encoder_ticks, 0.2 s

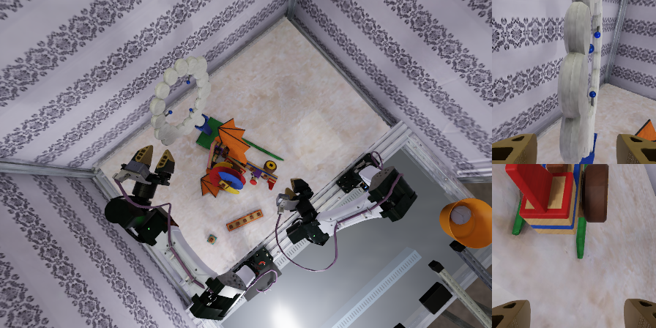R joints 85 108 66 -64 56 47, 157 -37 84, 81 -22 -54, 35 -57 75, 55. L joints 11 105 86 17 66 -4, 503 227 342, 55 -83 -2, -83 -55 10, 47. Camera 259 98 950, 9 -6 -99, -65 -76 -1
3020,3281,2803,1315,2685,2588,55,2170,3244,3029,2245,2794,1998,47

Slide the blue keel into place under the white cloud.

3046,3375,2862,1243,2786,2667,56,2171,3239,3027,2250,2795,1991,48
